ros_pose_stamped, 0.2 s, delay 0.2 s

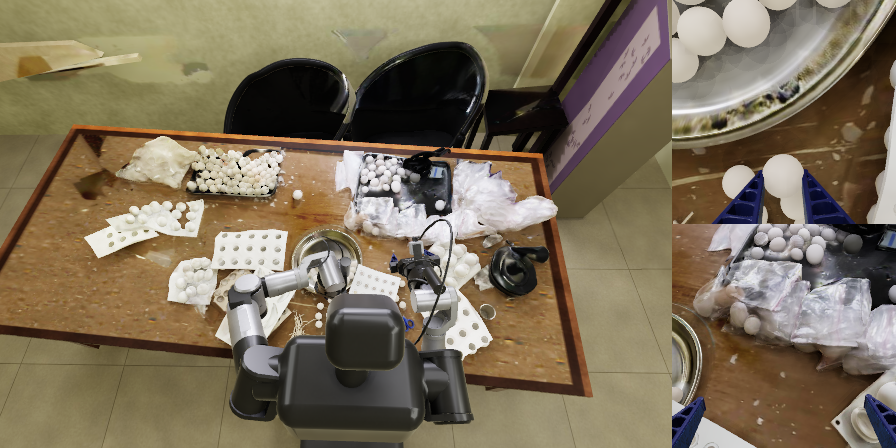R 442 -212 232, 82 13 -56, 17 -99 2, 103. L 327 67 47, 0 0 -100, -32 -95 -1, 25. Camera -90 9 1426, 48 3 -88, 1 -100 -2
right_pose: {position: {x: 0.4416, y: -0.2123, z: 0.2321}, orientation: {x: -0.880, y: -0.078, z: -0.467, w: 0.032}}
right_gripper: {position: 0.1034}
left_pose: {position: {x: 0.3271, y: 0.0673, z: 0.0472}, orientation: {x: -0.987, y: 0.160, z: -0.002, w: 0.002}}
left_gripper: {position: 0.0245}

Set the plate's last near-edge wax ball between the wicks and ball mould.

left_pose: {position: {x: 0.3173, y: 0.0703, z: 0.0424}, orientation: {x: -0.985, y: 0.174, z: -0.001, w: 0.002}}
left_gripper: {position: 0.0180}
